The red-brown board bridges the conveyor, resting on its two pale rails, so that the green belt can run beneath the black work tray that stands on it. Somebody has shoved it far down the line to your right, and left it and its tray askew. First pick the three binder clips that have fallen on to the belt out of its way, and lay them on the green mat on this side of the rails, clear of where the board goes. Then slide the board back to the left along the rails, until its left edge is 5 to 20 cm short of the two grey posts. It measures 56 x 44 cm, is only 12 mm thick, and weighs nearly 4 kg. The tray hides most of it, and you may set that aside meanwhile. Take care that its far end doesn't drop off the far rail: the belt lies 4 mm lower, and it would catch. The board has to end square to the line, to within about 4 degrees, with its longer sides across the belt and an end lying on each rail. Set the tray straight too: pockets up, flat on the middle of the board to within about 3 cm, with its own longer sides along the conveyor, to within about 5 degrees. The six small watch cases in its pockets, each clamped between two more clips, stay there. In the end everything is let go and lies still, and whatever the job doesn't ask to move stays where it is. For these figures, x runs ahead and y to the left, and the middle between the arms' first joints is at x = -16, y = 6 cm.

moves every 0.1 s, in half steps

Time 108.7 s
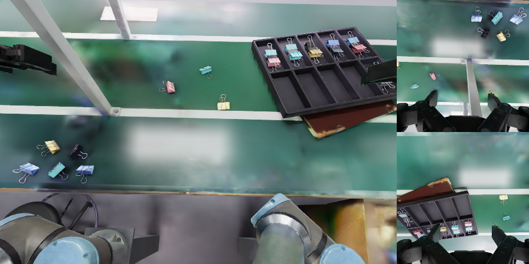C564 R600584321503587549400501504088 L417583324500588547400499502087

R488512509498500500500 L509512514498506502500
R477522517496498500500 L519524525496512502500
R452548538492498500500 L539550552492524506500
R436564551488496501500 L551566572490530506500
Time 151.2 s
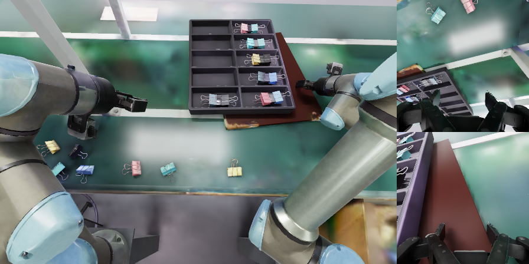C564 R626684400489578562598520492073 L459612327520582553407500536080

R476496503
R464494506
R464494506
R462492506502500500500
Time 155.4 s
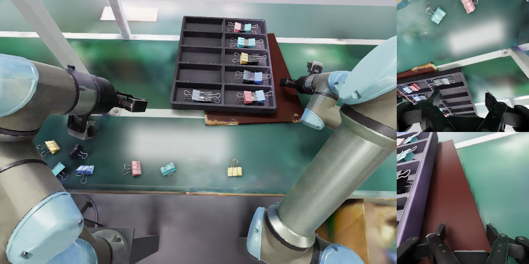C564 R608684402491578562597520489073 L459612327520582553407500536080

R486492505
R500500500500500500500
R500500500
R502500500
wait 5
R500502506
R499504512
R492502510
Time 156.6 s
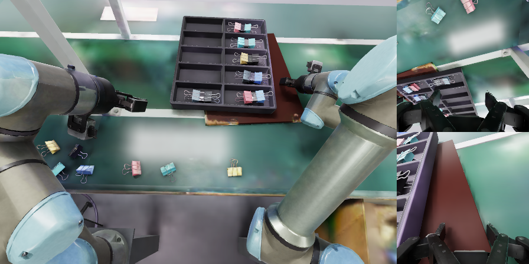C564 R608684404491578562597520489073 L459612327520582553407500536080

R488500507
R486496503
R484494503
R480492503500500502500
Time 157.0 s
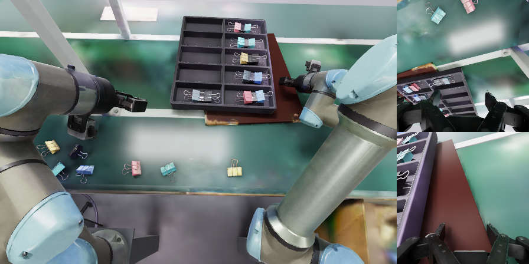C564 R607685404492578562597520488074 L459612327520582553407500536080

R476492503
R474490503
R474490505
R468490506502500500500
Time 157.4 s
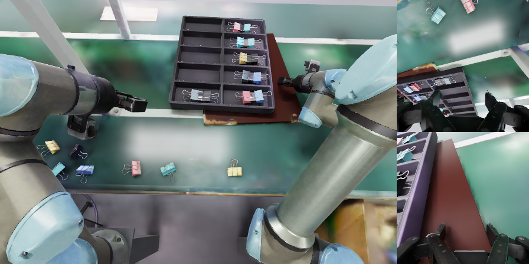C564 R606685404492579561597520487073 L459612327520582553407500536080

R464490508
R468488508
R464486508
R476490505
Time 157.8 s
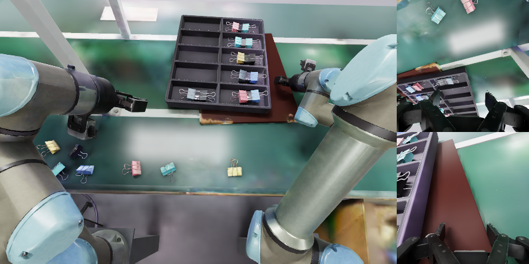C564 R602684405492579561597520486074 L459612327520582553407500536080

R476492505
R476492505
R476492505502500500500
R474492505
